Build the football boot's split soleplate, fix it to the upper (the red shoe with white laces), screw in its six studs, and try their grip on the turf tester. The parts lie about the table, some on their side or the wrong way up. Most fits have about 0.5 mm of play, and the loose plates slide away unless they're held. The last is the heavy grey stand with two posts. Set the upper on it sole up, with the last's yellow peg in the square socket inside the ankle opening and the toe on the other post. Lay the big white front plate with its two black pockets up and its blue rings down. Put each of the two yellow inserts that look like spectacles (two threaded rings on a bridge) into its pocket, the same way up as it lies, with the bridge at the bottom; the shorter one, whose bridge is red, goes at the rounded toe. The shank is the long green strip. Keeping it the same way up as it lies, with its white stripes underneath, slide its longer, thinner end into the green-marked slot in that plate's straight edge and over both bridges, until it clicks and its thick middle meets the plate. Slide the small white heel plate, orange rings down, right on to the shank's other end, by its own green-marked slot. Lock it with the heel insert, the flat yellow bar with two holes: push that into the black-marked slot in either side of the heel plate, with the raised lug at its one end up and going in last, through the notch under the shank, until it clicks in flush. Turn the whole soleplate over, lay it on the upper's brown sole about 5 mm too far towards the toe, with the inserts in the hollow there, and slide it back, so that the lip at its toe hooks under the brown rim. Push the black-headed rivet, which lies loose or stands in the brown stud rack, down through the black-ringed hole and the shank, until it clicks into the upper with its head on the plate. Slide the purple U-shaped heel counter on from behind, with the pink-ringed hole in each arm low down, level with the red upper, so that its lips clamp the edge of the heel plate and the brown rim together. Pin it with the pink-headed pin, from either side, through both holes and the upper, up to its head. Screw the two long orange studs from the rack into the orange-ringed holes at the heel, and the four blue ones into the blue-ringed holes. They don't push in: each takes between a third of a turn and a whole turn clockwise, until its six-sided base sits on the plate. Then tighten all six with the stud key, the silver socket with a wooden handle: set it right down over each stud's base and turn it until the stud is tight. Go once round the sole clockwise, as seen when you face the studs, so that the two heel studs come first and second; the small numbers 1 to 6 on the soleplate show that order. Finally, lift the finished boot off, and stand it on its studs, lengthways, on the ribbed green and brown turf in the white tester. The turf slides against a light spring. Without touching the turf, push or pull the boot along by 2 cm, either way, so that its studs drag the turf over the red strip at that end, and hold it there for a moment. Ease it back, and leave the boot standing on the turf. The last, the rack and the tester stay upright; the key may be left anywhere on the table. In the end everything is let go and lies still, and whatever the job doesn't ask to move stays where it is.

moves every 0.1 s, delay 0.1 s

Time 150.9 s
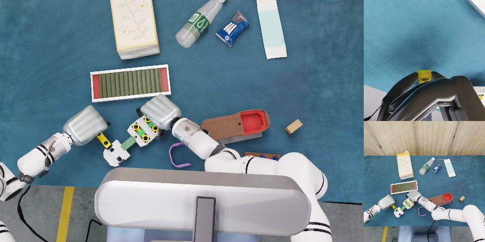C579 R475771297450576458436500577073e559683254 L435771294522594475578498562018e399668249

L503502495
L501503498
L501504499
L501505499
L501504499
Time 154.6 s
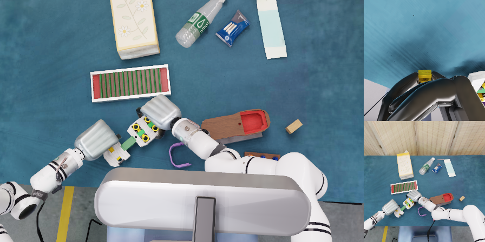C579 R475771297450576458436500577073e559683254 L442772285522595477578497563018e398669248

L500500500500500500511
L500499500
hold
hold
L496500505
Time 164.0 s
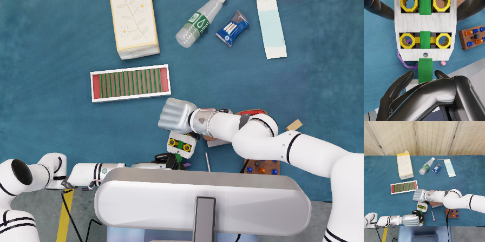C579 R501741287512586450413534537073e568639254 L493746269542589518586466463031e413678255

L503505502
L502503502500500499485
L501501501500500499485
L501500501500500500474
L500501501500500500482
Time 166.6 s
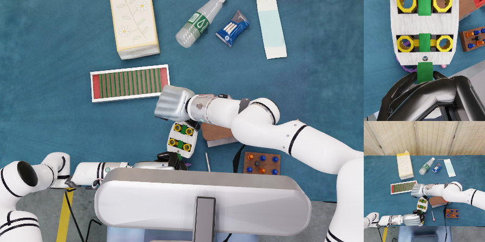C579 R499732293512586450413533537085e570637252 L495749270543589518586466463021e415681254

R504492502500505506500 L500497504493498497490
R507486504500509513500 L500494509485495493490
R511483508501512516500 L501492513484493492490
R510483506500512516500 L501492512484493492490
R511485506499512516500 L501492511483493492490
R512487508499512516500 L501492511484493492490
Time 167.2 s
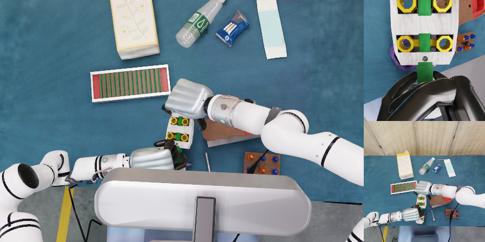C579 R502726293488586451414516549085e583640248 L495746274550587501585451480021e415683253

R515492508498512516500 L501492511484493491490
R515496506496512516500 L501493512483493491490
R518502507494513515500 L501493512483493492490
R519505507493512515500 L501493512483493492490
R520507507492511515500 L501493511483493492490
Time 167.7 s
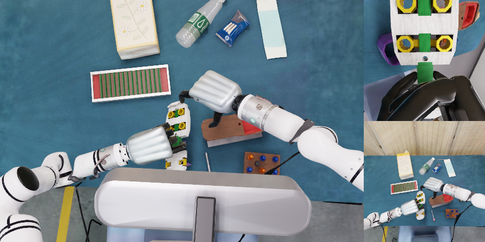C579 R510722298453575454426494567085e601656237 L495741280564574480577437511021e414685252

R520507507492511515500 L501493512483493492490
R514498503500513505500 L501493511483493492490
R509489500507514494500 L500493513483493493490
R507483500511514489500 L500493512483493492490
R511484504512516490500 L500492512483493492490
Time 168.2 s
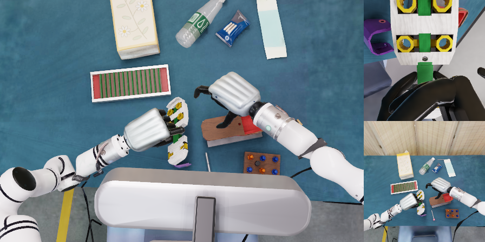C579 R516721298437570466443488581085e606661229 L496737286576556468565435540021e413685251

R508486502510516497500 L501493511483493492490
R506488502509517503500e495503507 L500493512483493493490
R503492502508516509500e501527502 L500493512482494492490
R500495501507513513500 L500492512482494492490
R500499501505512516500 L501492512483493493490
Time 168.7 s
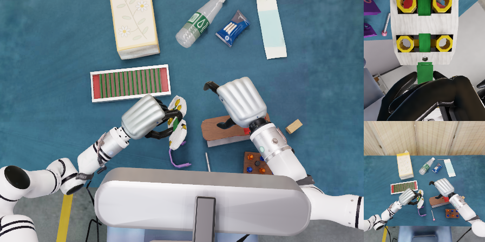C579 R518715299431572496467474591085e604658232 L496734292587534463550445567021e411682252

R498500500504510518500 L502492511483493492490
R497501500504509519500 L501492511483494492490
R498503501504509518500 L501492511483494492490
R497505500503508519500 L501492511482493492490
R496507500502507519500 L502492511482493492490
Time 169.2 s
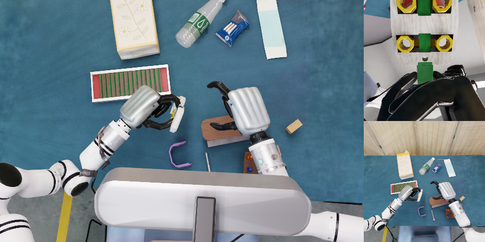C579 R517716300412546514494460592085e604684223 L496730299594511468534463586021e409677253

R496513500500505519500 L501492511483494492490
R495516500499504519500 L501492511483494492490
R495521500497502518500 L501495506490497496490
R493523499496501518500 L502497501497500498490
R493527500495500517500
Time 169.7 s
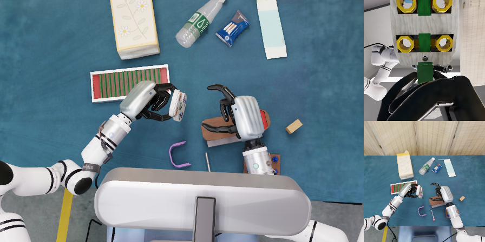C579 R515722300403515521514463592085e597699215 L496726303597494476523483596021e408672254

R492527499495499518500
R495517499497499510500 L501501498
R495514499498499508500 L501501498
R495514500497499511500
R494517499497499510500e487506508
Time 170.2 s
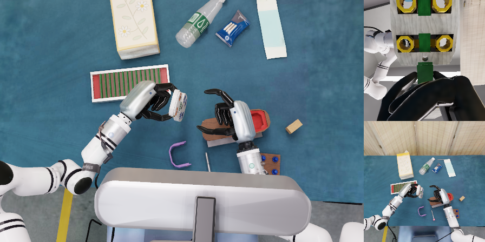C579 R513734301403488520523476594085e590707214 L496726303597493476523483596021e408673254

R495508499499499506500e491503508
R494505500499499504500
R493504501499500505500
R491504501499500504500
R492502501499500504500
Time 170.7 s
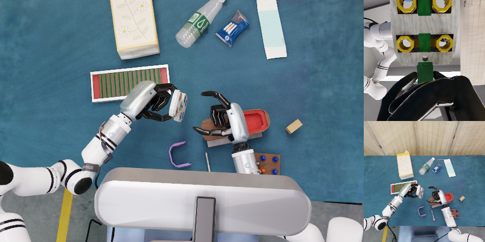C579 R511739301404479520524481595085e585709216 L496726303597493475523483596021e408673254

R494502501499500504500
R494503501499500504500e492500509
R494502501500499503500e492499510
R496501500
hold
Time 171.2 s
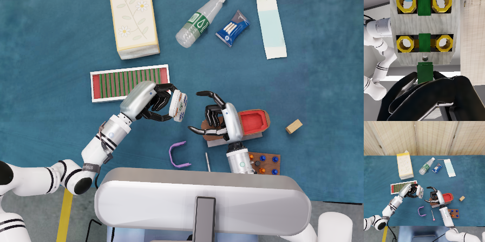C579 R508741302406473520525484596085e581710219 L496726303597493475523483596021e408673254

R498499499
hold
hold
hold
hold
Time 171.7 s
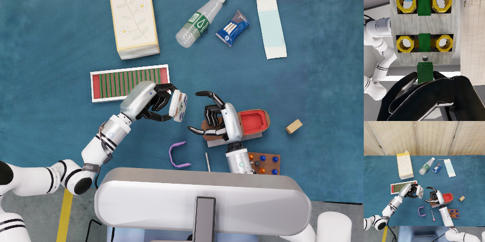C579 R507741302406473520525484596086e581710220 L496726303597493475523483596021e408673254

R493498502
R487496503
R486496503500501501500
R489497503
R494498503e495498509
R496498503e496496511
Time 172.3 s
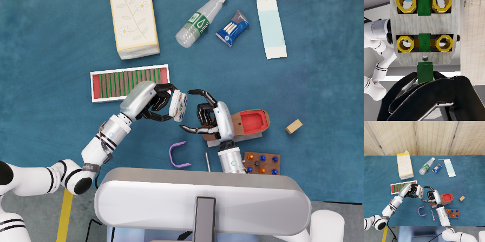C579 R502739303406472520525484595086e578711221 L496726303597493475523483596021e408673254

R496498502
R495498502
R494498502
R493498502
R497499501499500500484e496497509
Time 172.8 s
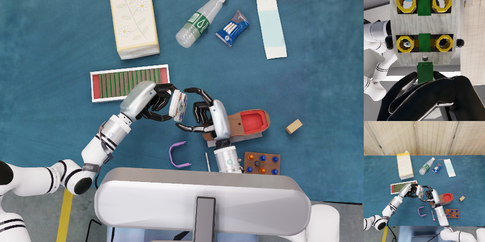C579 R499738304406472520525483595086e576711224 L496726303597493475523483596021e408673254

R499500501499500500484e498495510
R502500501500501500474
R502500501500501500483
R502500501500500500484
R502500501500500500484
